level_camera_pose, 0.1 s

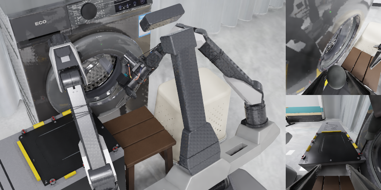R -115 980 1036, -66 63 -40, -52 0 86, 50. L -266 894 1084, 10 87 48, 93 9 -35, 32. Camera 1467, 0 67 74, 100 0 0
R471745509434563460448500586050 L434723521510587548593509465032

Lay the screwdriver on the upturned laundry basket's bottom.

R471745509434563460448501586050 L434719521509586549594509466000
